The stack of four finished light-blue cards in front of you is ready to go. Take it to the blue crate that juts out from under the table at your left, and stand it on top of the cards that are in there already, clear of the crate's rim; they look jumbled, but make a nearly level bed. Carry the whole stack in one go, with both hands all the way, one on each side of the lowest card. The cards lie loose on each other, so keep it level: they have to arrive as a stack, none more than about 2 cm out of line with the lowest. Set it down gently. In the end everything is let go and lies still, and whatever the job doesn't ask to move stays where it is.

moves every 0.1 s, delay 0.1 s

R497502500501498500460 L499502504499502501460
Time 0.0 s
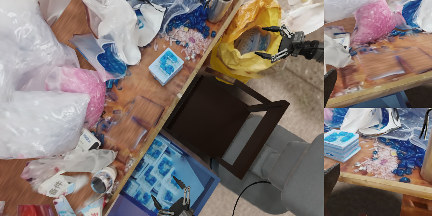C586 R583696331409527531532502595101e719705253 L490695197437524574576497565101e615707103

R494503501502497500460 L497503509499504503460
R487507503504495499460e508487527 L494506518498508505460e475489482
R481510502506492498460e508484537 L493510525496511506460e464486478
R479515502506491497460 L492514530495512505460
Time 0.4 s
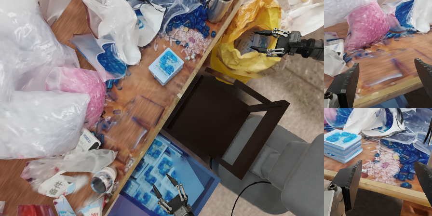C586 R579697331407526526526497596053e720703259 L489697203442523578581503559052e608705100

R477514503506492498460 L491514533495512505460
R481510503504494498469 L492510526497509505470
R481510502504494498483e494493530 L493509527497509505484
R478510502505493498500e492492532 L493511531496510504500
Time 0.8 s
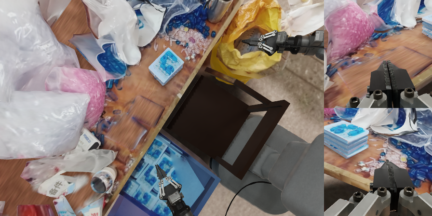C586 R570701332405527518516489598001e718700273 L486701214453524585588513546000e593703096

R478513502505493497500 L492510533496510505500
R477511502504493498500 L493510534496509505500
R476510502504493498500 L494510535496509504500
R476511502505494497500 L494509536496510504500
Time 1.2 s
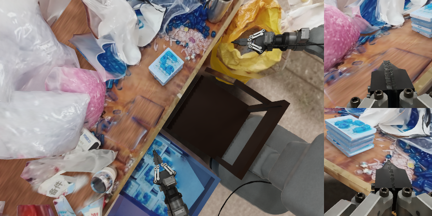C586 R561706332405529510505482598000e714697285 L484706228463526589592521532000e577702099

R485507501503496498500 L494506523497506503500
R485506501503496498500 L495505523497506503500
R480508501504494497500 L496507531496508504500
R476508500505493497500 L494507536496509505500
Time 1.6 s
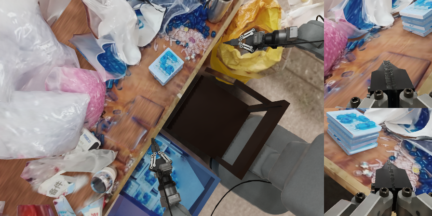C586 R554709333405532505497477597000e709696294 L482709239471530591594527521000e565702104

R484505501503496498500 L496504524497506503500
R484505500503496498500 L496504524497506502500
R480507500504494497500 L496506531495509504500
R477507500505493497500 L496507537495510504500
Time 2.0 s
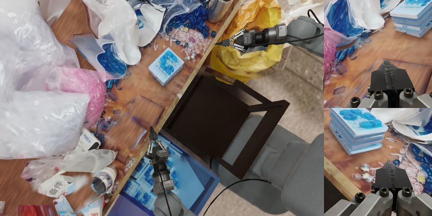C586 R546712332407536499489472595000e702694302 L481712251480534592594533509000e554703112

R486504501503496498500 L496502523498505502500
R486504500503496497500 L497503523497506503500
R481506499505494496500 L498506530494509504500
R479504500505493496500 L498503533495509504500
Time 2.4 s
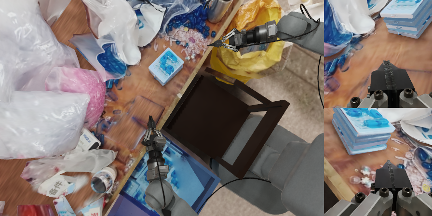C586 R539714332409540494480468593000e694694309 L480715262488539591593537496000e545703123

R479504500505493496500 L497502533494510504500
R478505500505492495500 L498504535493512505500
R484503499504494496500 L497500527495508504500
R485501501504495496500 L497502523494508503500
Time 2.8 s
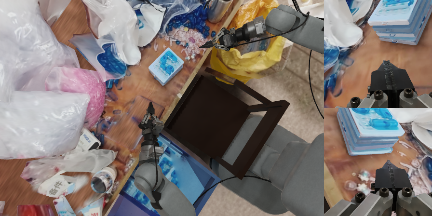C586 R531716331412547487468463587000e683693315 L481716275499546589588542479000e534700137

R486503498505494495500 L499504522493510504500
R486501499504494496500 L498500521495508504500
R489501499504494495500 L498500516494508504500
R491501500504495495500 L499501514494508503500
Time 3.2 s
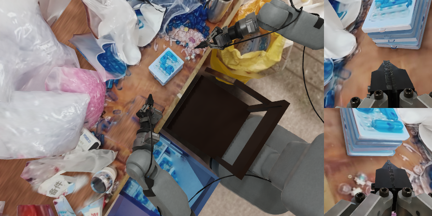C586 R526718331417554483458460581000e675692318 L481718283507554584583544464000e527695148

R492500500504496496500 L498499513495507503500
R494501500503496497500 L499501509496505502500
R496500500501498498500 L499500505498503501500
R496500500502497497500 L499501505496505502500
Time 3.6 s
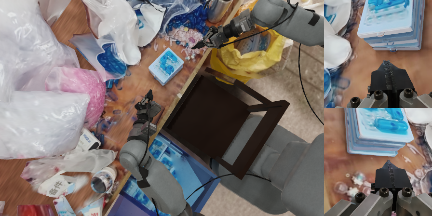C586 R524718331421559481451459577000e668690321 L481718287512560579577544454000e523691156

R496501499504495495500 L500501506494507504500
R494499500505494495500 L500498509493508504500
R495499500503496497500 L499499505495506502500
R497499500503495496500 L498499503495507503500
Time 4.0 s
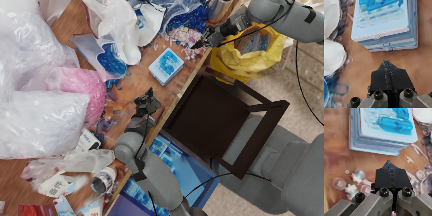C586 R523718330427565479443459571000e663688323 L481718290517567572571543444000e520685163

R499501499505493493500 L498502501492509504500e488473518
R497498501504496496500 L499499503495506503500e491478513
R497498500 L497499501498502502500
L499502499
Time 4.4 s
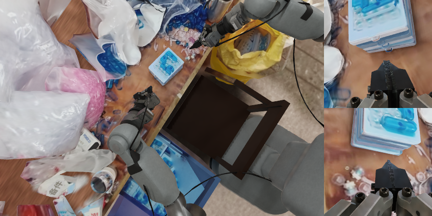C586 R522718330432570478436459566000e658685325 L481718291520573566564541435000e517679168

hold
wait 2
R497504501 L500504501
R494508503 L500508502
R490519505 L500519505
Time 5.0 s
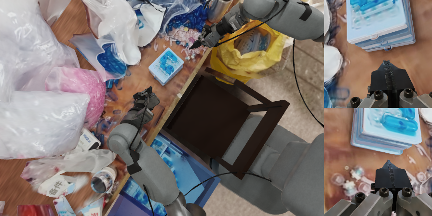C586 R521720330433570478436459565000e657686325 L481719291520573565563541434000e517679169

R486527506 L501528507
R485533504499501500500 L503535508e502504508
R485534503 L504535508499501499500e502503509
R491524502 L502524503
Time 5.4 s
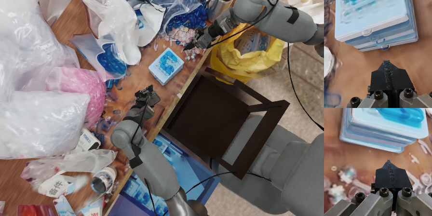C586 R515730332432570478437459565000e652689323 L482730294521573566563542434000e518681171

R491519499 L504517507
R487519497 L506519510
R486517492500501500500 L511518511
R488510492 L510513509
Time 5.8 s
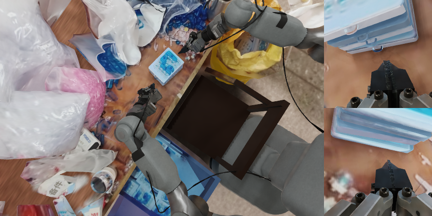C586 R510738331432570478437459566000e647692321 L484737297521573565562541433000e519682175

R492505493 L508506508
R494504493 L507504507
R494503494 L506504507
R495505493 L505505507
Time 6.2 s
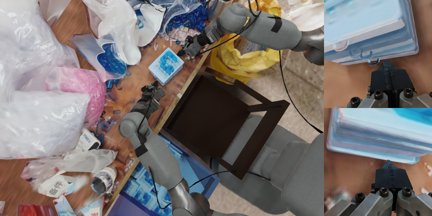C586 R507740328432570479437459566000e645694319 L487739300522573565562541433000e520683176

R495504494 L505506507
R495503491 L507505508
R496496490 L508499507
R497490489 L508494505
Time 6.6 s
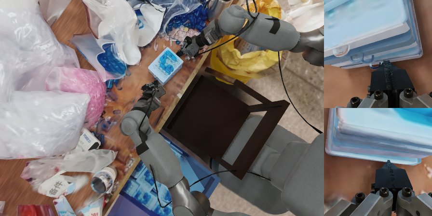C586 R506741329432570481438459567000e644694319 L487740302520573565563541434000e520683178

R497483489 L509487505
R496477489 L508480506
R495482490 L507481508
R496490490 L506487508503501499500e497494501
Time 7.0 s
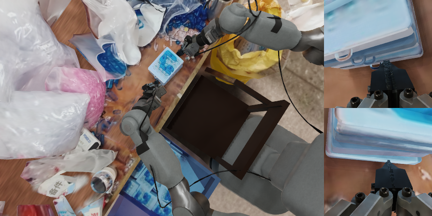C586 R506737328432571481438459567000e643693320 L487737301520575563563540433000e520683177

R497495490 L507493508
R497495489 L507494508
R497495489 L507493508
R497495489 L507493508
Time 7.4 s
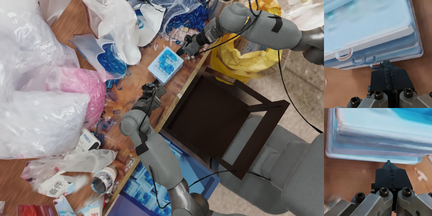C586 R506736328432571481438459567000e643693320 L487737301521574564563540433000e519681176

R497495489 L507493508
R497495489 L507493508
R497495489 L507493508
R497495489 L507493508
R497495489 L507493508
R497495489 L507493508
R497495489 L507493508
R497495487 L507493506
R497494484498498501500 L508492504
R498493477498497501500 L510491497
R499492473498497501500 L511490492
R500491467499496501500 L512489487502500499500
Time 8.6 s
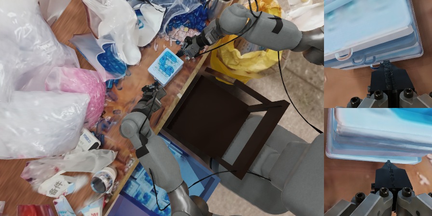C586 R506735326432571480438459567000e644693320 L487736298520574564563540434000e519682173

R501490465499496501500 L513488484
R501490463499496502500 L514488483502499499500
R501491464499496502500 L514488483
R502492464499496501500 L514489483
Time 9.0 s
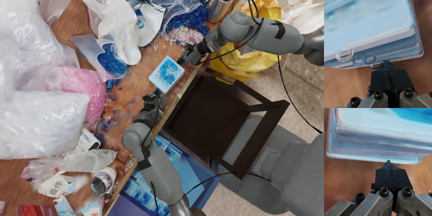C586 R506733316432571479437459566000e645694319 L488734289518575564565540435000e519683162

R501491464499496501500 L514489483502500499500
R502492463499496501500 L514490482
R502493463499496501500 L514490482502500499500
R502494462499496501500 L513491481502499499500
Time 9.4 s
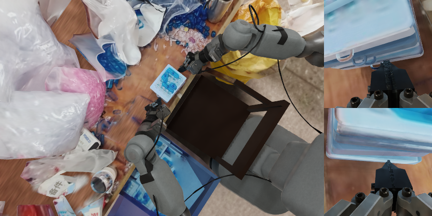C586 R508731305433571478435459564000e647696318 L491731277517575564566540436000e520683149

R501494461498496501500 L513491481
R501494461498496501500 L512492481502500499500
R502494462499496501500 L512492482502499499500
R502495461499495501500 L512492482
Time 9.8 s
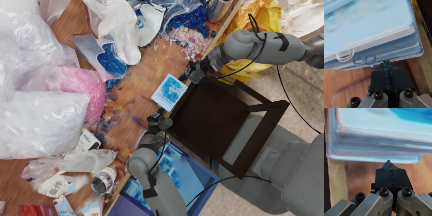C586 R508730297433571476434459563000e647697317 L492730268516575565567540438000e522683139

R502496461499495501500 L512493481502500500500
R502496460498496501500 L511493481503500500500
R502496460498496500500 L511494481503499499500
R502497461499496500500 L511494481
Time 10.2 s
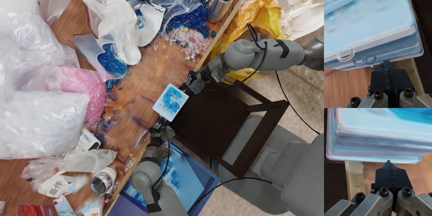C586 R509729286434570475433459562000e646699315 L493730257514574565569540440000e525681129

R502497461499495501500 L511494482
R502497461498495501500 L511494482502500500500
R503498461498496500500 L510495482
R502498460499496501500 L510496481502500499500
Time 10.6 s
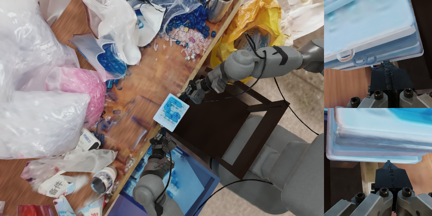C586 R509729276434571473431459560000e644701313 L494730247513574566570540441000e529678118

R502498460499496501500e492512487 L510496481
R503499460498495500500e492513486 L510497482502500499500
R502499460497495500500 L509497482
R502499461498496501500 L509497482503500500500
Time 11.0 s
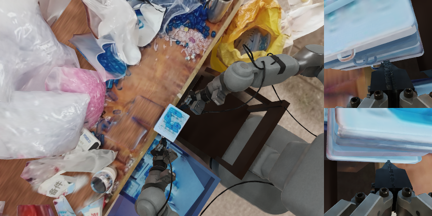C586 R509730266435571472430459558000e641705310 L495731236512575566572539442000e533674109

R502500461499496501500 L509498482
R502501461498495500500 L509499482502500499500
R501501461498495500500 L508498483
R501502462498496500500e491513483 L508499483502500499500
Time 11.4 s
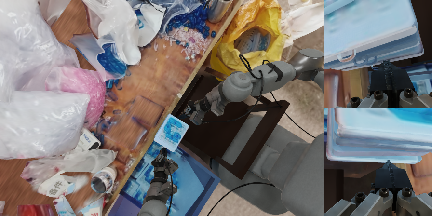C586 R508731255436571470429459557000e638707306 L495732225510575566573540444000e538668101

R502502461499496501500e492515480 L508500483503499500500
R502503461498496500500 L507501483e513487485
R502503461498495500500 L507502483502500499500e511488488
R501504462497496500500 L506502484
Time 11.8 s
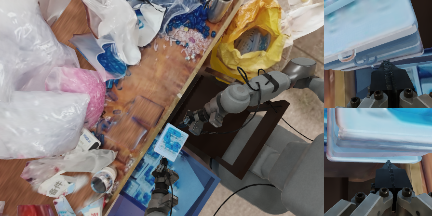C586 R507733245436571470428458555000e635713299 L495734215508575566574540446000e542661095

R500505462498496500500e493514476 L505502484503500499500
R501507461497496499500 L504503483503499499500
R501507462497496500500 L504504484
R501508462498495500500 L504505485502499499500
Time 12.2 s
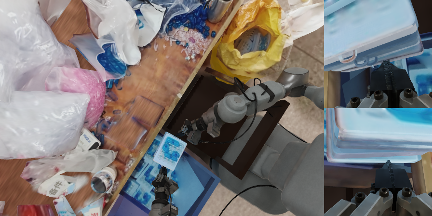C586 R506736235436570468427458554000e632717290 L494737205507574566575540447000e546654091

R500509463498495500500 L503505485
R500509463498495500500 L503506486
R500510463498496499500 L502507486503499499500
R499510464498496499500 L501507487503498499500
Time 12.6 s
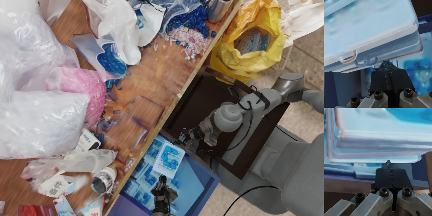C586 R504740226437570467426458552000e629719285 L493741195506575566576540448000e548648089

R499511464498495500500 L501508487503499499500
R499512465498495500500e495507479 L501509488503499499500
R499513465498496500500e495507478 L500509488503499499500
R499513466498496499500 L500510489
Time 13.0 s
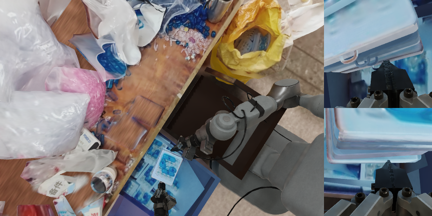C586 R501745217438570465424458550000e627721279 L492747186504575566577540450000e549645088

R499514467499495499500 L499511490503499500500
R498515468499495500500 L498512491503499500500
R498515468498496500500 L499513491503499500500
R499517470498496500500 L498514493503499500500
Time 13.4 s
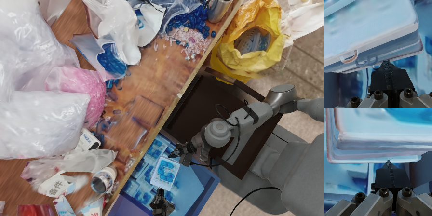C586 R499752209439570464423458548000e625722274 L490753178503575566578540452000e549645088

R499518471498496500500 L499515494503499499500
R498518473498496499500 L498516496503499499500
R498518473498496499500e492499493 L498516496503499500500
R498519475498496500500e492498496 L497517498503498500500
